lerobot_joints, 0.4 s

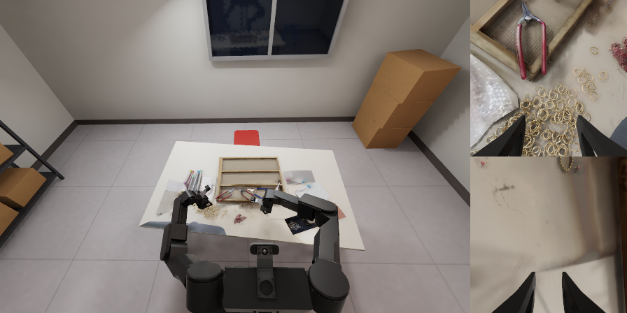R joints -69 21 95 -71 -70 18 70, 478 -82 44, -2 3 -100, 95 -32 -3, 25. L joints 37 -34 -15 61 56 -59 -73, 516 282 97, 26 -55 -79, -83 -55 11, 49. Camera -122 73 1216, 68 3 -74, 1 -100 -3
{"right_j1.pos": -68.8, "right_j2.pos": 21.4, "right_j3.pos": 94.8, "right_j4.pos": -71.0, "right_j5.pos": -70.2, "right_j6.pos": 18.2, "right_j7.pos": 70.0, "right_grip.pos": 25, "left_j1.pos": 36.5, "left_j2.pos": -33.9, "left_j3.pos": -15.1, "left_j4.pos": 61.2, "left_j5.pos": 56.1, "left_j6.pos": -58.5, "left_j7.pos": -72.5, "left_grip.pos": 49}

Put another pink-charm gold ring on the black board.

{"right_j1.pos": -71.1, "right_j2.pos": 1.7, "right_j3.pos": 96.0, "right_j4.pos": -46.2, "right_j5.pos": -69.8, "right_j6.pos": 29.7, "right_j7.pos": 68.1, "right_grip.pos": 26, "left_j1.pos": 36.5, "left_j2.pos": -33.9, "left_j3.pos": -15.1, "left_j4.pos": 61.2, "left_j5.pos": 56.1, "left_j6.pos": -58.5, "left_j7.pos": -72.5, "left_grip.pos": 50}
